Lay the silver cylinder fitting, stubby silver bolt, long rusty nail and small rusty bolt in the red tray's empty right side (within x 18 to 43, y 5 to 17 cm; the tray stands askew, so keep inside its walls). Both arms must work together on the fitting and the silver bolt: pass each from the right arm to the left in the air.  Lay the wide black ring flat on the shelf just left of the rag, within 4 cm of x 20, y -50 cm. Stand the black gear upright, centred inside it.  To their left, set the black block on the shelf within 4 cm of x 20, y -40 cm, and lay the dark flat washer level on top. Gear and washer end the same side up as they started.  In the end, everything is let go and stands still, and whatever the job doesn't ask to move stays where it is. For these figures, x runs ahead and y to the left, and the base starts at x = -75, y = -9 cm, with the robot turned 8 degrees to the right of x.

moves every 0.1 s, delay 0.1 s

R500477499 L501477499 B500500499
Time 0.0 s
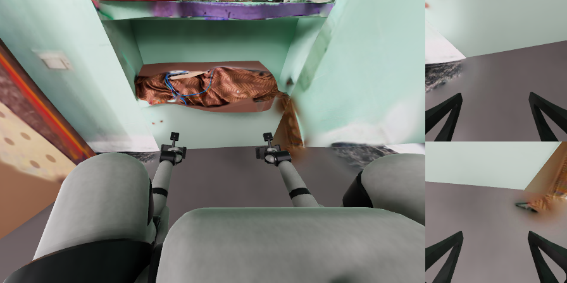C546 R583659383509566574598482504089e577605266 L445659383486566574598519501089e458605266

R501454498499499501500 L501452499500501499500
R501439501 L501436503502501498500
R505438501501500501500 L499438502
R502442499 L499441499500501498500
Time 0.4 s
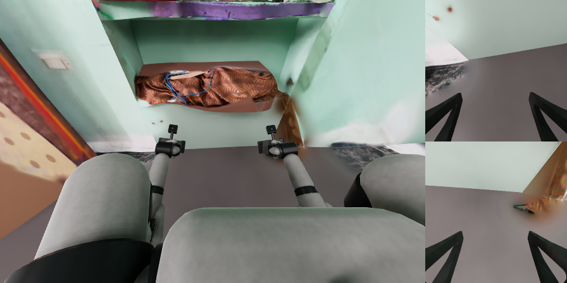C546 R582643382508568573599484504089e579604265 L446643382488567573598518500089e455604265

R501441500500499502500 L501439500
R501440500 L499437501501501498500
R502438501500499501500 L501437502
R500439500500498501500 L501438501502501498500
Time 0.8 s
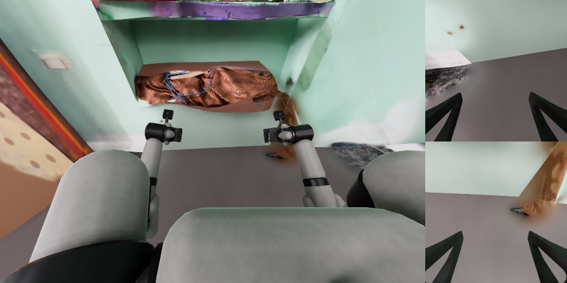C546 R583621381506569572599486504089e582602269 L446620380490569572599516499089e451601269

R500438501501498502500 L501437501
R500438501 L501437501501501498500
R499439500500499501500 L502437501
R498438499500499502500 L502435501502502498500
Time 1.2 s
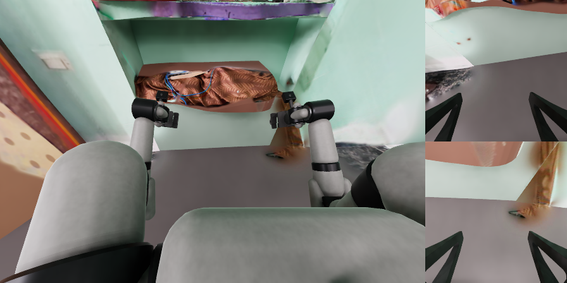C546 R583598380503570572599489506089e586595277 L447598380493570571599512497089e448594276

R504436500 L497436500
R508438500503497500500 L493439500503502500500
R504459499500498500500 L497459500501501499500
R503478499498502499500 L496477499498497500500
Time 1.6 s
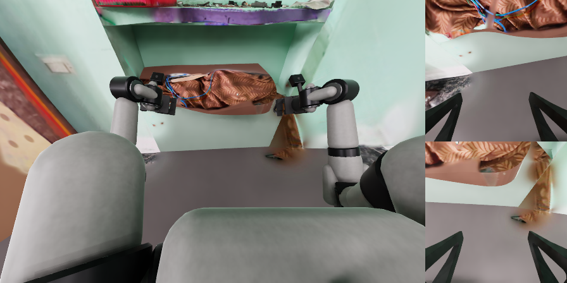C546 R581582383498568574599492510089e591587284 L447581381498568574599511494089e441586282

R502472499499501500500 L498470499500499500500
R498476497497501500500 L502474498498498499500
R501458499501498500500 L500458500501502499500
R502467498498501500500 L499467499500500500500
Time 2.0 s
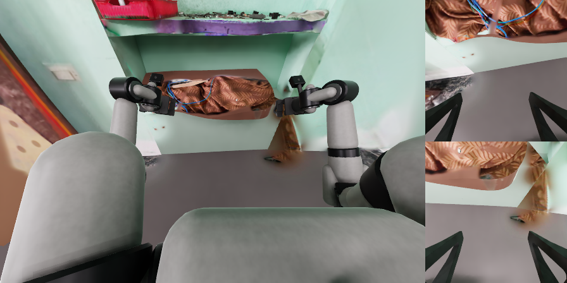C546 R580581381499569573599493509089e588584282 L445580381499569573599509492089e439583282

R502479498 L497477499499497501500
R502467499500500499500 L498468499501499500500
R500473498498501500500 L503473498499499499500
R501459499501498500500 L501459500501502499500
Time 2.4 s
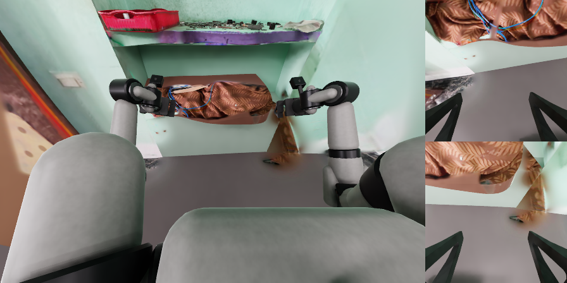C546 R584583382498569572599493509089e592585283 L448582381498569572599509494089e442584282

R501467498499501500500 L501467499499499499500
R502458499501498500500 L497456500502501499500
R501468499500500500500 L498467499501499499500
R501479498498502500500 L498479498498497500500
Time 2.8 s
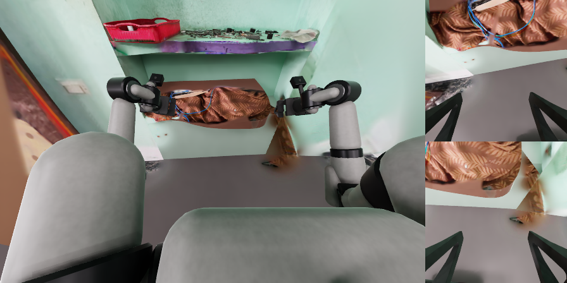C547 R580581381498569572599494508089e587584282 L445580382503569572599507490089e436583284

R500468499500500501500 L500467499500500500500
R500472498498501500500 L503471498498499500500
R501458499501498500500 L499458500502501500500
R502466498498501499500 L499468500501499500500
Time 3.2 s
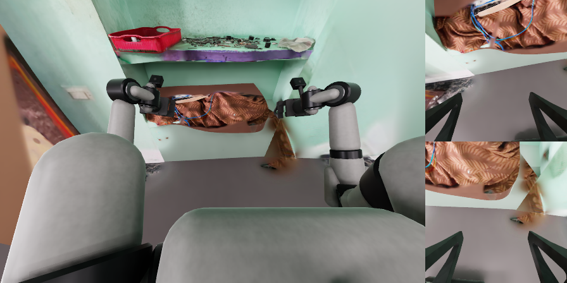C547 R582581373496570571599495510089e591583274 L447580372502570572599507491089e440582274

R502479499 L500480499498497500500
R502468499500501500500 L500467499500500499500
R498473497499501501500 L504471498499500498500
R501459499501498501500 L498457500502501500500
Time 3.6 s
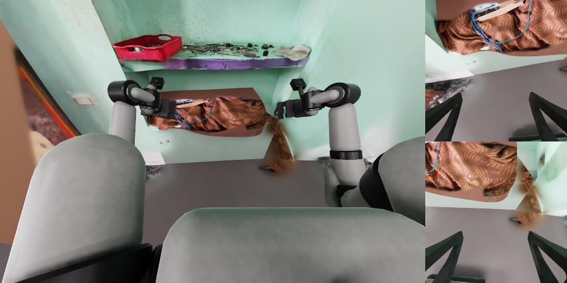C546 R579585378496570571599496509089e588586280 L445585378503570571599505490089e437586280

R501468498498501500500 L498466499499498500500
R503457499501498500500 L498457500502501499500
R500467498498501500500 L499467499501499500500
R500480498498502499500 L499479499498497500500
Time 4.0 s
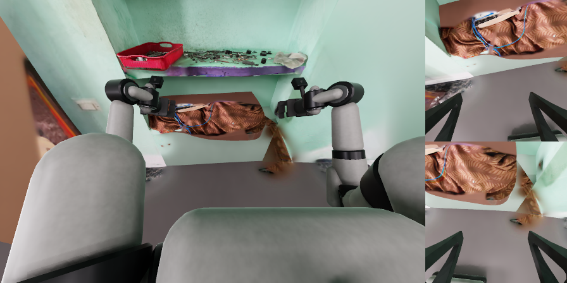C545 R580581380494570571599497512089e590584281 L445581379504570571599504490089e437583280

R501468499500500500500 L500467499500500499500
R499473497498501501500 L503471498498499499500
R501458499501498500500 L498458500502501500500
R502467499498501499500 L499467499499498500500
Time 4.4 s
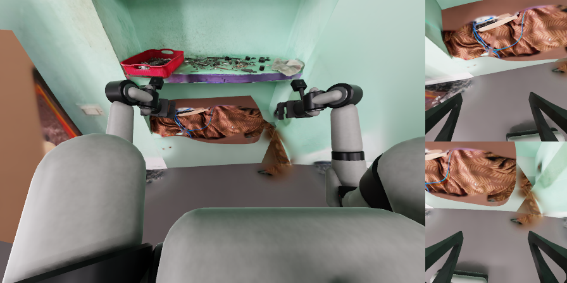C546 R583583379493571571599498511089e593584280 L449582378505571571599503490089e441583279

R503457499501499500500 L499457499502501499500
R502468499500500500500 L500467499501500499500
R501480498498502499500 L498479499498497501500
R502468498500500500500 L499467499500500500500
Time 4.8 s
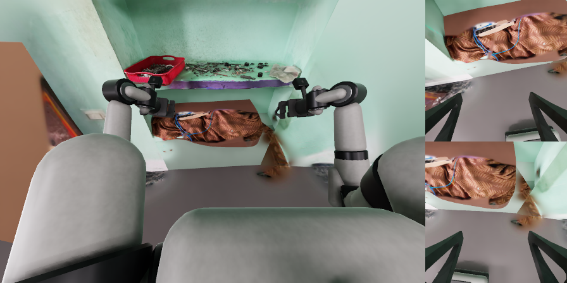C546 R582585379492570571599499512089e592586281 L446584378505570571599503490089e438585280

R499472497498500501500 L504472498498499499500
R501458498501498500500 L499458499501501500500
R502467498498501499500 L500466498499498500500
R502460490499495499500 L502460490498503500500
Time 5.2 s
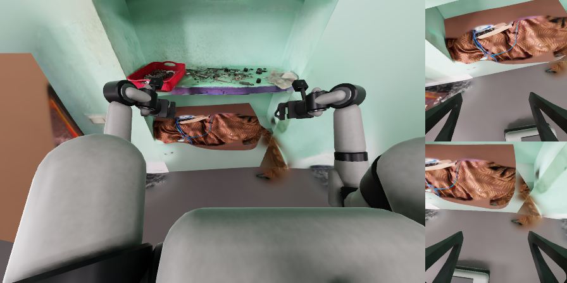C546 R583585377491571570599500513089e594586278 L449584376508571570599501487089e439585278

R500469490497497499500 L502469491498503500500
R502460485497495498500 L501461488499506501500
R500465476496490498500 L505465483499512501500
R500468468496486497500 L505468479500516501500
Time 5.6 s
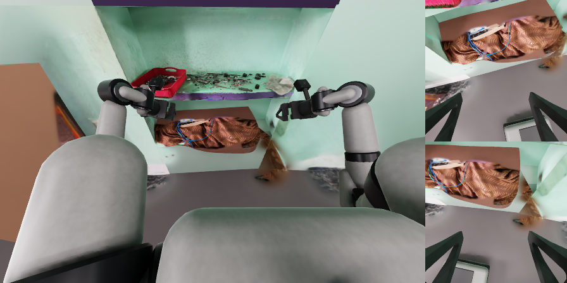C546 R583582372485573567598501520089e600581276 L452581373516573567597500477089e433581277

R501479477497489497500 L502481484499511501500
R499491475497487498500 L504490483499512501500
R496494469496483499500 L510492479500517500500
R499495463496482496500 L508492475500519502500e463450466
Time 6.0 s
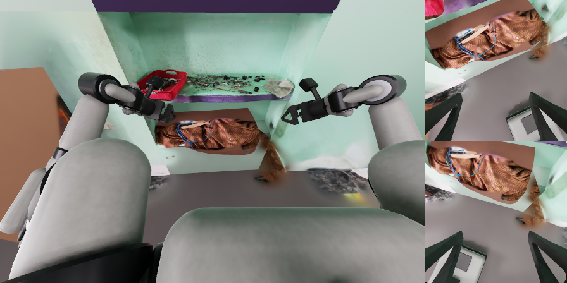C546 R581583357473575560592501539089e612576263 L453584360528573562592499460089e421576263

R498498465496482496500e529452460 L508496476499518502500e471454469
R497504476496488497500e518464472 L504501483498512502500
R497507478495490497500 L505502486499510502500
R496503478496489499500 L507500486500511501500
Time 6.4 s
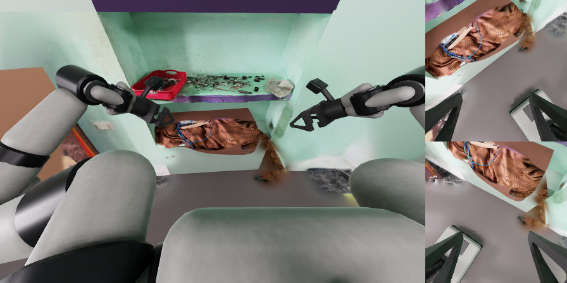C546 R581581346465578552582500557089e623562250 L455582352539574555581500442089e411562253

R498499481498489498500 L506498487500511501500
R497502484497491499500e502490485 L505501489499508500500
R497503490498495499500e502489490 L506500490500508500500
R497504496 L506498491500508500500e498491491
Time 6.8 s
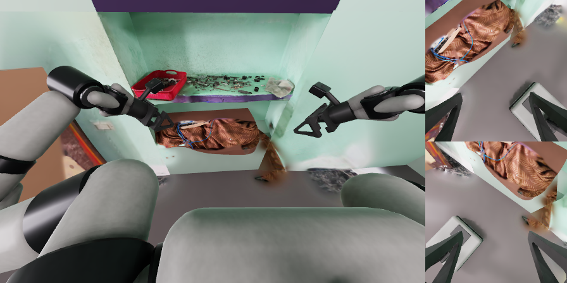C546 R581580340460579546575499566089e624560244 L457581348546574549573500432089e410559249

R498503499 L505499491500507501500e498490492
L505500491499506500500
L505500491499506500500
L504499493500506500500
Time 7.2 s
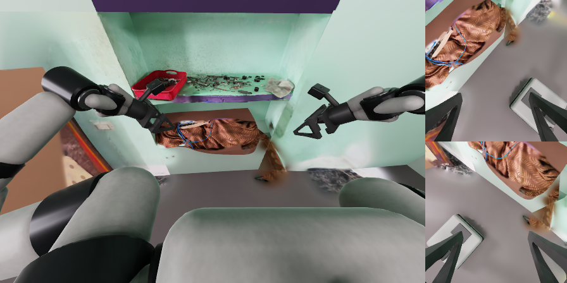C546 R580581339460580545574500567089e624558243 L459581344550575544567499425089e409557246

Re501490497 L503498495501505500500
Re501490497 L502499497
L502498499e500495497
L502498500e499494498
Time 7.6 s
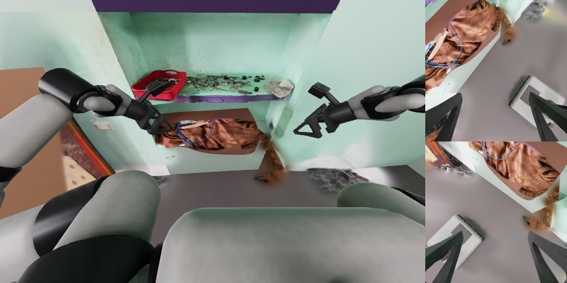C546 R580581339459580545574500567089e624556243 L459581343552575541563499422089e409558245

R500497500 L502499500
R500496500
L500498501
L500498500
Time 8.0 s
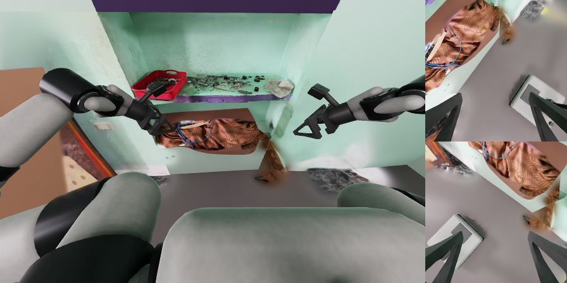C546 R580581339460580545574500567089e624556243 L460581342552575541562500421089e409557245

hold
hold
hold
hold
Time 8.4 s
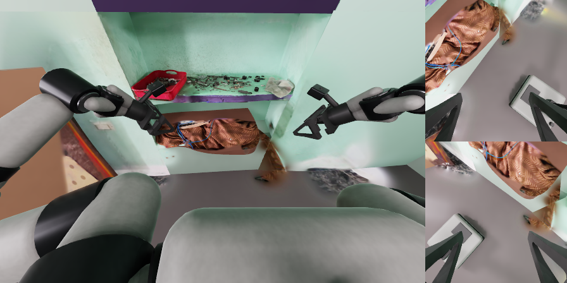C546 R580581339460580544574500567089e624556243 L460581342552575541562500421089e409557245

hold
B505500500
B510501500
B515501500
B518502500
B519502500
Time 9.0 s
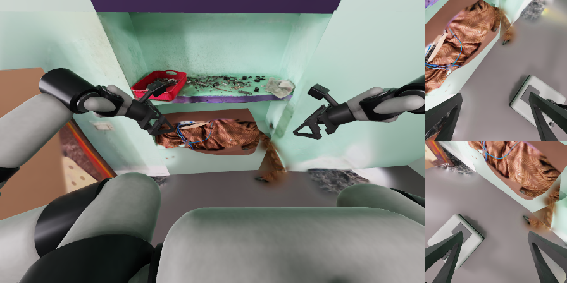C546 R580578343459580544574500568089e624554247 L460578346552575541562500422089e409554248

B519502500
B519502500
B519502500
B519502500
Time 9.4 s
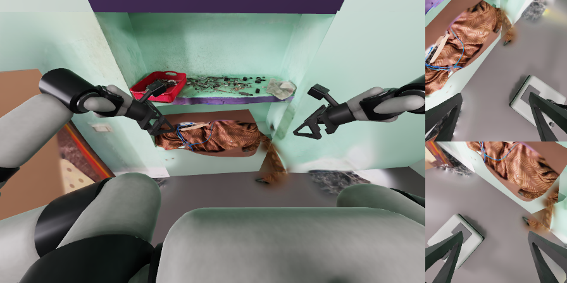C547 R579581341460580545575500566089e622556244 L460581346553575540561500420089e407557249

B519502500
B519502500
B519502500
B519503500
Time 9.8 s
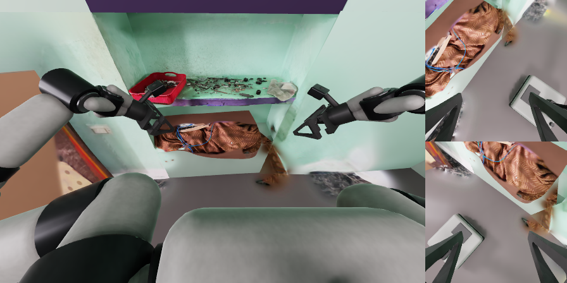C546 R576581347460580544574500567089e620556251 L456581351552575541562500421089e405557253

B519503500
B519503500
B519502500
B519502500
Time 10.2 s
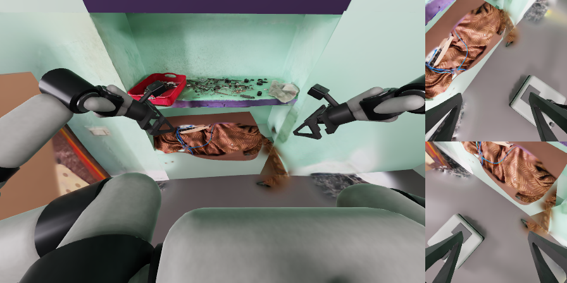C546 R582579344459580544574500567089e627554248 L462579348552575541562500422089e412555250

B519502500
B519502500
B519502500
B520502500
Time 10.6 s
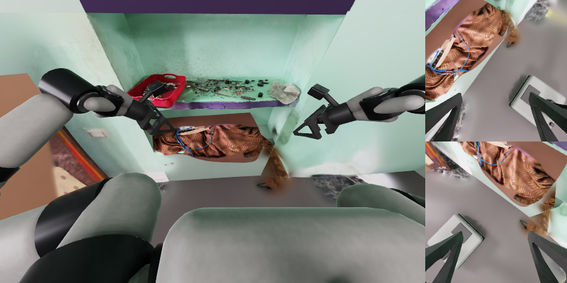C546 R581578344460580545574500567089e625553248 L461578348552575541562500421089e409554250

B520502500
B519503500
B519503500
B519503500
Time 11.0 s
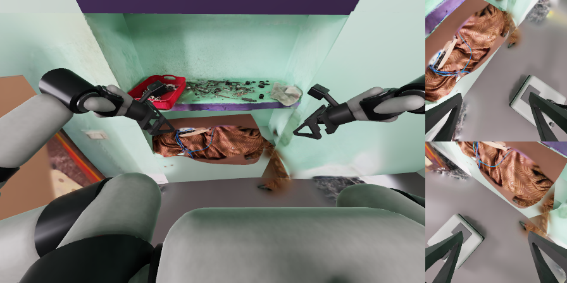C546 R581577343460580545574500567089e624552247 L461576347553575541561500421089e409552250

B519502500
B519502500
B519502500
B519502500
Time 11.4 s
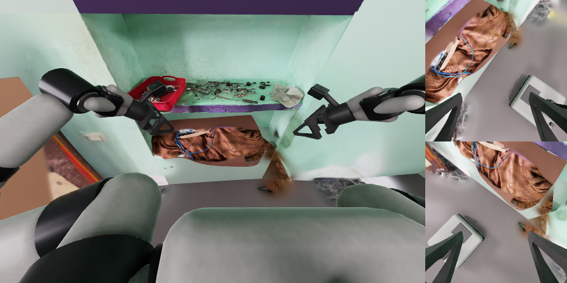C546 R582581347459580544574500567089e626556251 L461580351552575541562500421089e411556252

B519502500
B519502500
B519502500
B519502500
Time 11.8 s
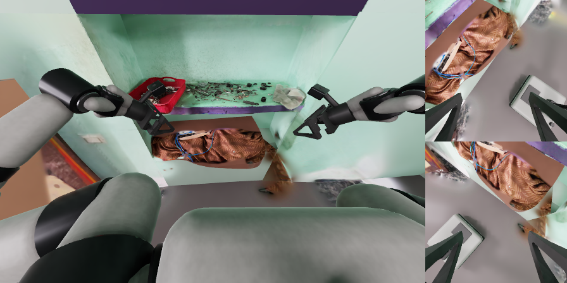C546 R578577342460580544574500567089e622552245 L458576346552575541562500421089e407552248

B519503500
B519503500
B519503500
B519502500
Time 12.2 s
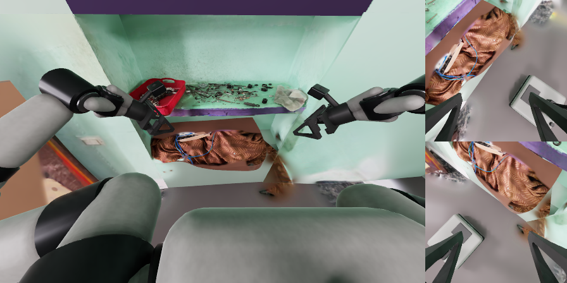C547 R580579342460580545574500567089e623554246 L460578347553575541561500421089e408554249

B519502500
B519502500
B519502499
B519502500
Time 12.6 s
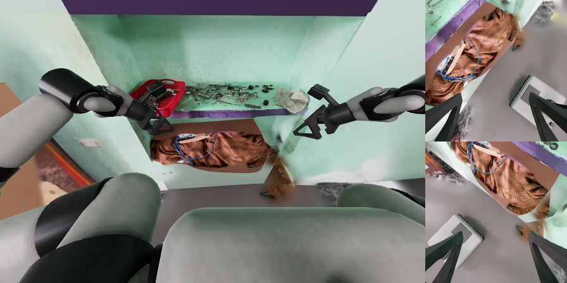C546 R581578342460580545574500567089e625553246 L461577346553575541561500421089e410553249

B520502500
B520502500
B520503500
B519503500
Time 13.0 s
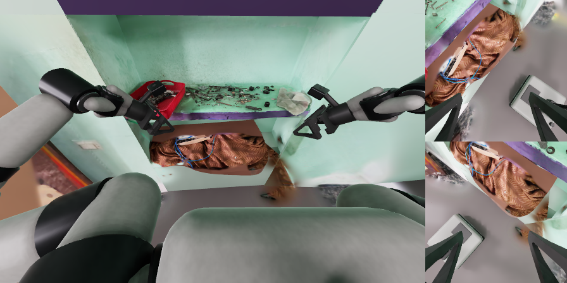C547 R582578346460580545574500567089e626553249 L462577350552575541562500421089e410553252

B519503500
B519502500
B519502500
B519502500
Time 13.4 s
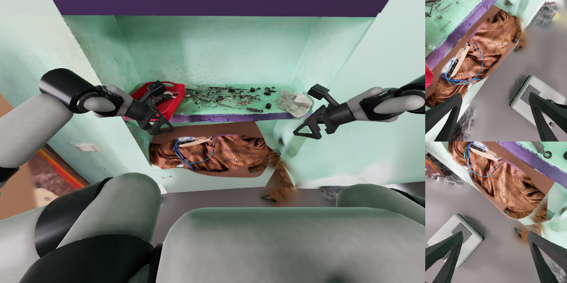C546 R579578345459580544574500568089e623553249 L459577348552575541562500422089e408553250

B519502500
B519502500
B519502500
B519502500
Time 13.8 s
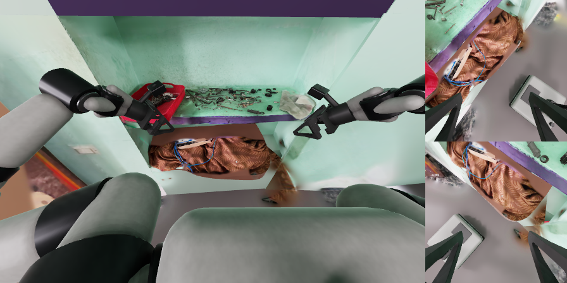C546 R580579345460580544574500567089e625554248 L460578348552575541562500421089e409554250

B519503500
B519503500
B519503500
B519502500
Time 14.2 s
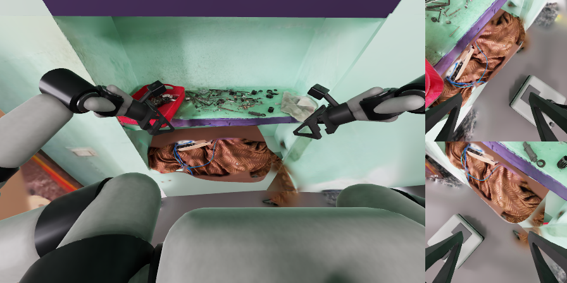C546 R579579342459580544574500568089e624554246 L459579345552575541562500422089e409555247

B519502500
B519502500
B519502500
B519502500
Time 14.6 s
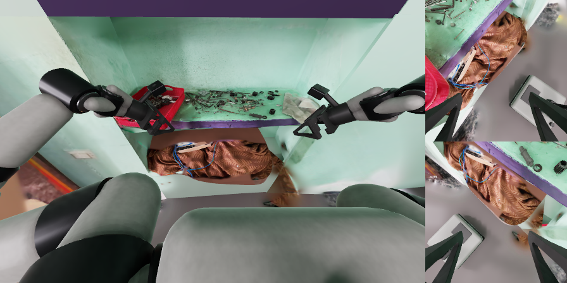C546 R579577343460580545575500567089e623552247 L459576348553575540561500421089e407552251

B519502500
B519502500
B519503500
B519503500
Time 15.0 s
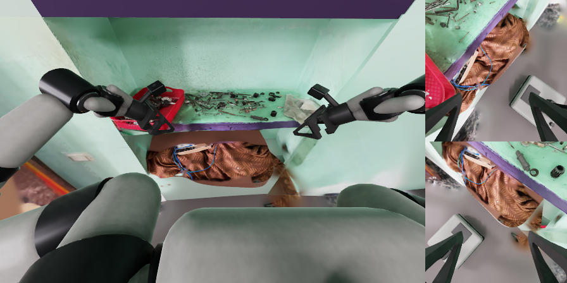C546 R581575343459580544574500568089e626550247 L461575346552575541562500422089e410551248

B519503500
B519502500
B519502500
B519502500
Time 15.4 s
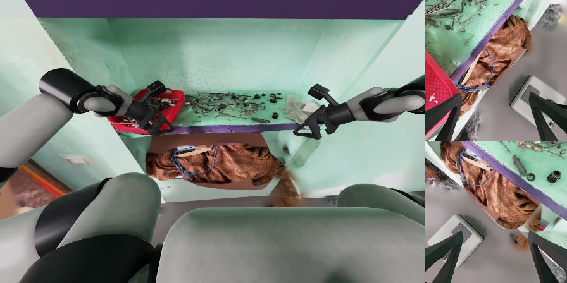C546 R577577345460580545575500566089e620552248 L457577350553575540561500421089e405553253

B519502500
B519502500
B519502500
B520502500
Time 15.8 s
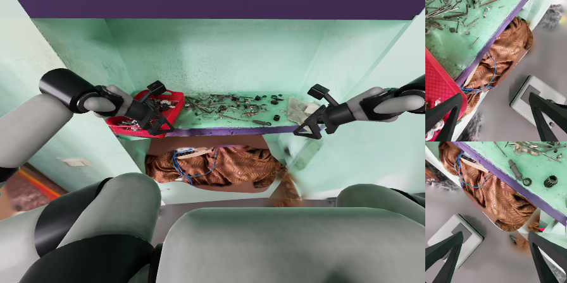C546 R580579344460580545575500566089e622554247 L460579349553575540560500420089e407555252

B520503500
B520503500
B519503500
B519502500
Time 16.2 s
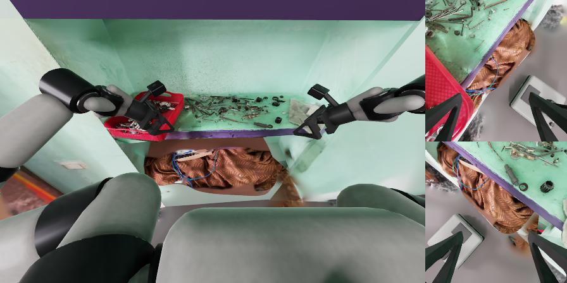C547 R579578343460580545574500567089e622553247 L459578348553575541561500421089e407554250

B519502500
B519502500
B519502500
B519502500
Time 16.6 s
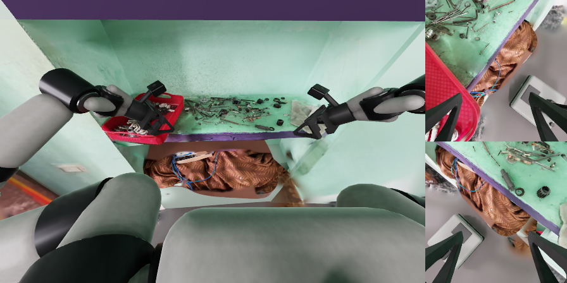C546 R578577346460580545574500567089e622552250 L458577350552575541562500421089e407553252

B519502500
B519502500
B519503500
B519503500
